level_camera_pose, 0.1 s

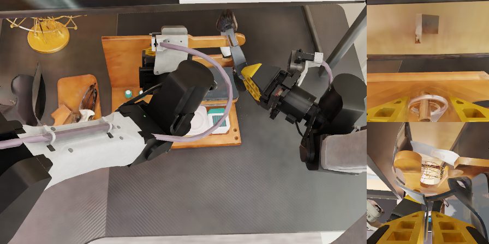R 166 594 393, -79 6 61, 12 99 6, 4. L 4 579 425, -8 27 96, 100 1 8, 34. Camera 738, 6 90 43, 100 -7 0
R541648348421506561512599506004 L501645356492527596600501508034

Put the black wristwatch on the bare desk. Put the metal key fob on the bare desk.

R545644348424505565513599508000 L501645350491527596600501508024
